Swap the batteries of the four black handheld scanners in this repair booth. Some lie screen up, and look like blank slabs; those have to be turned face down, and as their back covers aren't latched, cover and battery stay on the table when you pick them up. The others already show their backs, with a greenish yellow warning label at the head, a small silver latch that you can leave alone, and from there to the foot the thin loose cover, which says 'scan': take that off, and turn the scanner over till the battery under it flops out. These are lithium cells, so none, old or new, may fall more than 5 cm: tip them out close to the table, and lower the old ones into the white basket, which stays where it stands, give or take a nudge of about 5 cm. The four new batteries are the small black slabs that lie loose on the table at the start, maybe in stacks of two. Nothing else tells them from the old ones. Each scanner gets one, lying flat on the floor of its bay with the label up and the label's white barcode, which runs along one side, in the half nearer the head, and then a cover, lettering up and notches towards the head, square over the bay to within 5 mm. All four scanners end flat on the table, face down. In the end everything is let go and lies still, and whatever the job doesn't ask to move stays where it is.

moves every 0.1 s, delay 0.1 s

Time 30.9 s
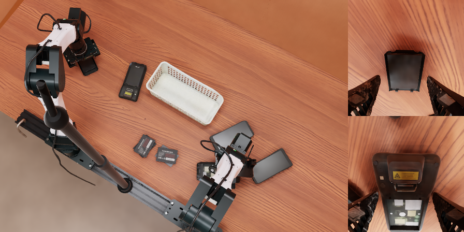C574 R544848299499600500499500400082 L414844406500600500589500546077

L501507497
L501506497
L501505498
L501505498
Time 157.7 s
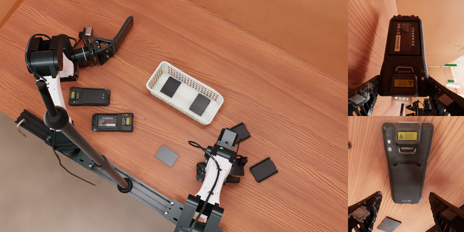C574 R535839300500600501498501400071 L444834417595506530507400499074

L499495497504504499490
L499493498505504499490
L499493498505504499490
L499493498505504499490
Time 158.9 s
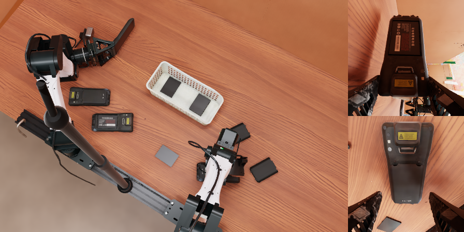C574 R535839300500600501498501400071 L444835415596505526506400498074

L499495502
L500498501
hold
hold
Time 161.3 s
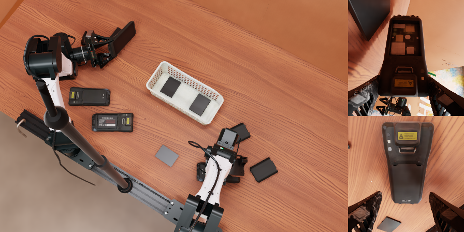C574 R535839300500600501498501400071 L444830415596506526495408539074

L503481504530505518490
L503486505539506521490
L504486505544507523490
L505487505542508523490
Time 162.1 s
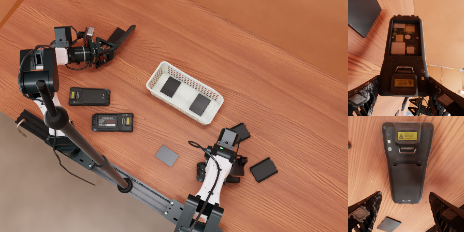C574 R535839300500600501498501400071 L445830409591534523533406505074

L507496491522506521490
L506497491521505521490
L506497491520505521490
L505498491519504521490
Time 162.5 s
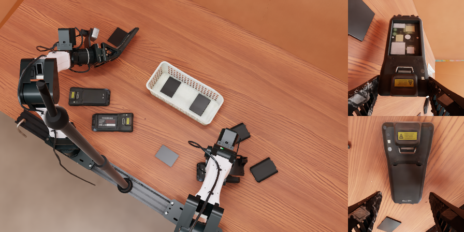C574 R535839300500600501498501400071 L447829405584548527553417484074

L505498492518503521490
L504498492518502521490
L503497494519502521490
L503497495519501521490
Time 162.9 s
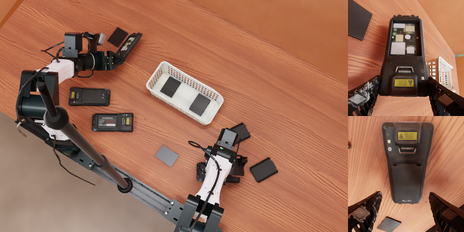C574 R535839300500600501498501400071 L449830401573559533568434468074

L503497496519501521490
L502497495518500521490
L501497496518499521490
L500496497519498521490
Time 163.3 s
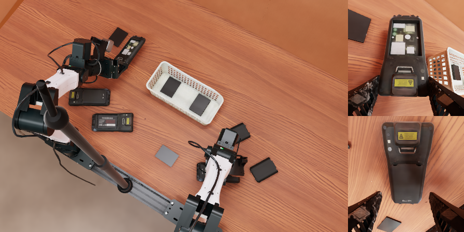C574 R535839300500600501498501400071 L451830397562567542578456456074

L499501498519497521490
L498506498518496521490
L496518499513496519490
L494524500509495516490
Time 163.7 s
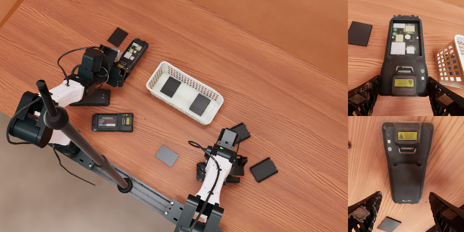C574 R535839300500600501498501400071 L453832393549569553583481448074

L493522502506495512490
L493522500503496510490
L496518501504496508490
L498515502504497507490
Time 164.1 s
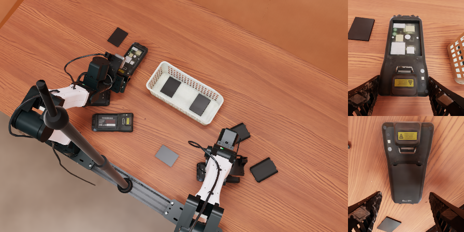C574 R535839300500600501498501400071 L452839393541570558585493448074

L498515500503497506490
L497510501502497504490
L498508502501498503490
L499507503501498502490
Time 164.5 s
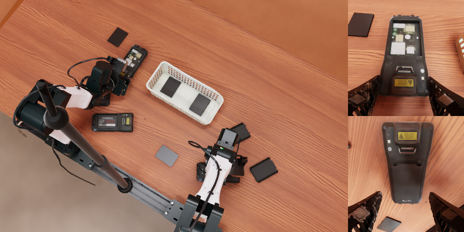C574 R535839300500600501498501400071 L451843392537571560586498449074

L500508503
L499509501
L499509501
L500508501
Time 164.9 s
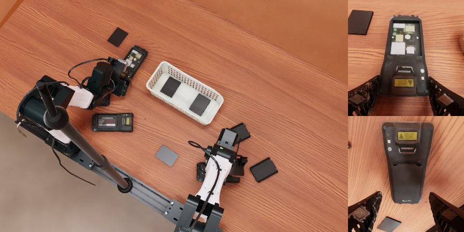C574 R535839300500600501498501400071 L451846392537571560586499449074

L500505502
L500503502
L500501502
L500501502
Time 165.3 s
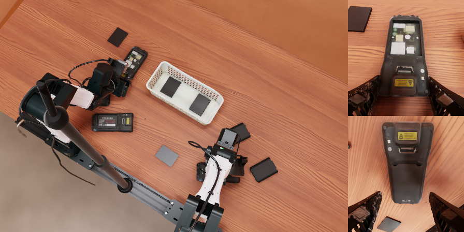C574 R535839300500600501498501400071 L451847392537571560586499449074

L500501502
L500501502
hold
hold
hold
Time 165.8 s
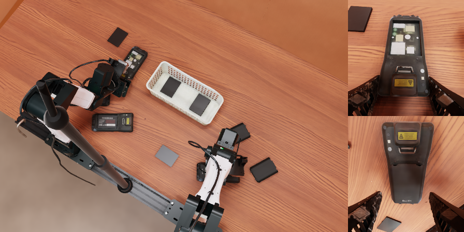C574 R535839300500600501498501400071 L451848392536571561586500450074

hold
hold
hold
L501499501500500499514
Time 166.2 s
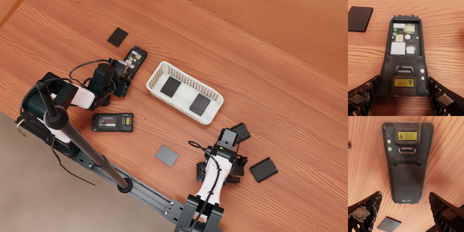C574 R535839300500600501498501400071 L451848392535571561587500450074

L501499501500500500513
L501499501500500500510
hold
hold
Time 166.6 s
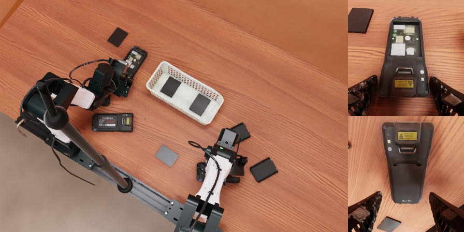C574 R535839300500600501498501400071 L451847393535570562587500450086

hold
L504479506502500498500
L507458513506500497500
L505456525502499500490
L502465534496498505490
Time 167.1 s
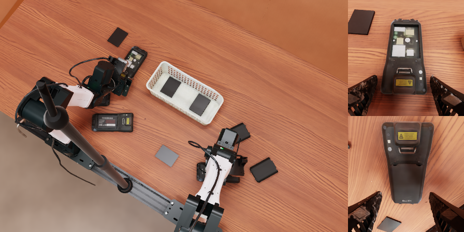C574 R535839300500600501498501400071 L452843393534572560587500450084

L497480540490498510495
L493486545489499512500
L491493547488500512500
L491496547487501512500
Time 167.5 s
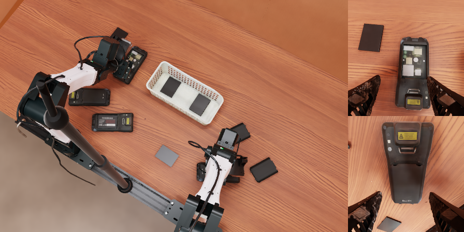C574 R535839300500600501498501400071 L452836405524584549588502453077

L490498546486503512500
L490499546485503511500
L491500545486504509500
L491501545486504508500
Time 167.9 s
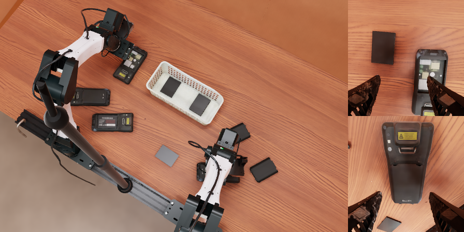C574 R535839300500600501498501400071 L449836419512595529587504452077

L492504538487504507500
L492507534489504505500
L493508527492504504500
L493509523493504503500
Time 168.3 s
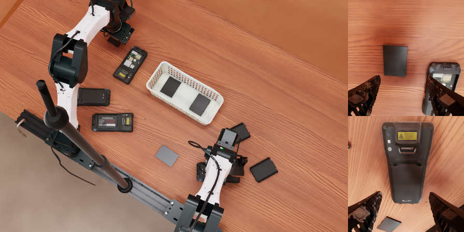C574 R535839300500600501498501400071 L448837430504599513586503449077

L493509518494503502500
L493509515494503502500
L493509512495502501500
L494510510497502501500
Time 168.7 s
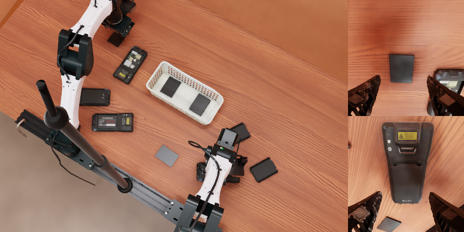C574 R535839300500600501498501400071 L447838436501600506585502447077

L494512504497501501500
L493514499496501501500
L493514496496501501500
L493514496496501501500
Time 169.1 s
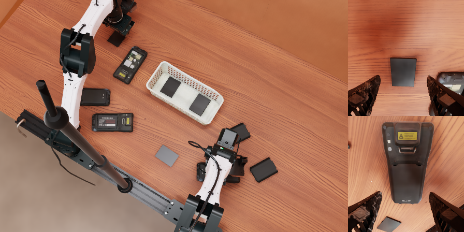C574 R535839300500600501498501400071 L447840437501600504584501446077

L492515494496501501500
L492515494496500501500
L492518493495500501500
L493518495496500501500
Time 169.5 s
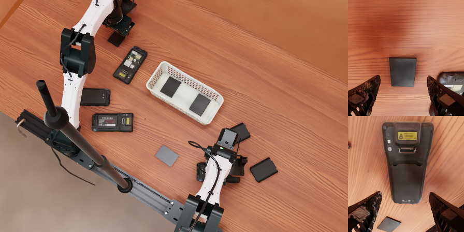C574 R535839300500600501498501400071 L447841437500600503584501446077

L493517495496500501500
L492517494496500501500
L492516494496500501500
L492515494496500501500
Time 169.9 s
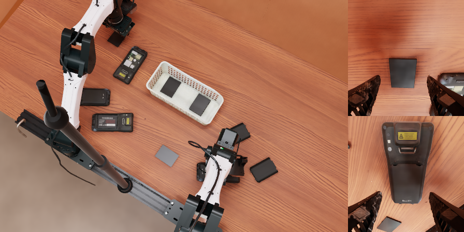C574 R535839300500600501498501400071 L447841437500600503584501446077

L493514495496500501500
L493513495496500501500
L494512496497500501500
L496508497
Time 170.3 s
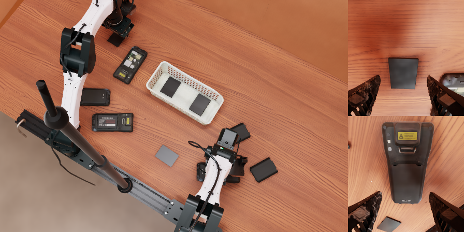C574 R535839300500600501498501400071 L445844436500600501584501446077

L499504499
hold
hold
hold
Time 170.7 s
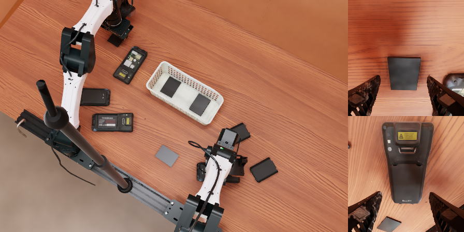C574 R535839300500600501498501400071 L445845435499600500584500446077

L499486501503501499500
L499472502506501498500
L499480502505501498500
L500484504506500498500
L501487505505500498500
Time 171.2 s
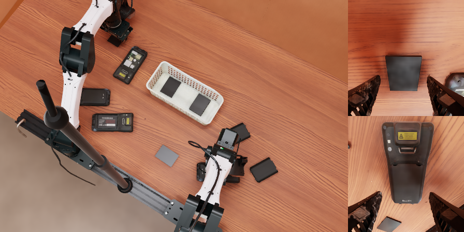C574 R535839300500600501498501400071 L444847434499600499584500445077

L501489502503500499500
L501489503503500499500
L501492503
L501494502502500499500
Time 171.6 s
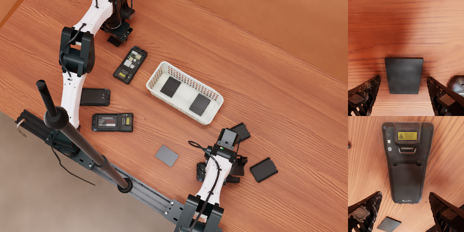C574 R535839300500600501498501400071 L444848434499600499583500445077

L500496501501500499500
L500498501
L500500500500500500500
hold
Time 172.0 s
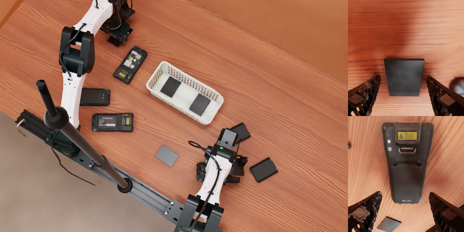C574 R535839300500600501498501400071 L444849434499600500583500445077

hold
hold
hold
hold
hold
hold
hold
hold
hold
L501498501
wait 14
L500500500500500500469
L500500500500500500469
L500500500500500500486
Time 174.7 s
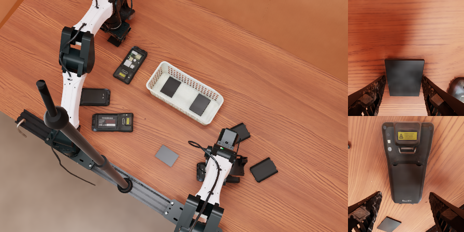C574 R535839300500600501498501400071 L444849435500600500583500445056

L500500500500500500494
L500500500500499500494
L500500500500500500494
R508498503501499500507 L501485503503500499504
R516496506502498499507 L503471507505499498500
R522495509503496498500 L505457510508499497500
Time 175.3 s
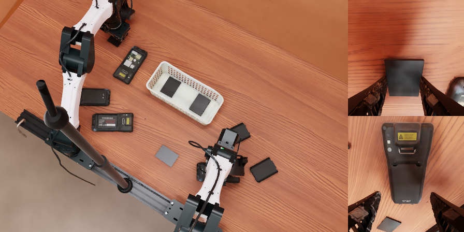C574 R536839300499600500498500400076 L444848434499600499583500445052

R518495509503495498500 L505455513510499497500
R524497506502492498500 L508448506509499497500
R531500505501490498500 L511441500508499497500
R530500504501490498500 L511444499508499497500
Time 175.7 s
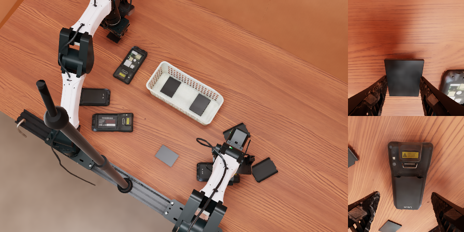C574 R542838301500600501500501400078 L444841435500600501584501445052

R533501504501487498500 L516445495508499497500
R539501503501485498500 L518446490507499497500
R545502503501482498500 L520447485506498497500
R545502502501479498500 L522446484506498497500
